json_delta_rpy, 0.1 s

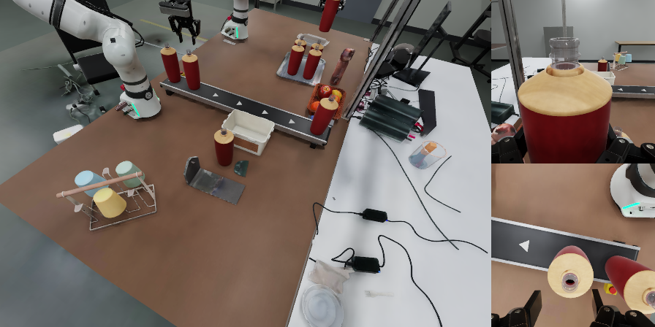R 137 -289 309, 0 -1 -100, -96 -26 1, 60. L 651 435 351, 12 -96 -24, -99 -12 -1, 78. Camera 835 -1113 772, -22 55 -81, 89 45 6

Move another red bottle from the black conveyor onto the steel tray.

{"right": {"position": {"x": -0.2, "y": 0.3, "z": -0.3}}, "left": {"position": {"x": -0.8, "y": 9.2, "z": -7.5}, "rotation": {"roll": -0.1, "pitch": 0.1, "yaw": 0.0}, "grip": 0.43}}
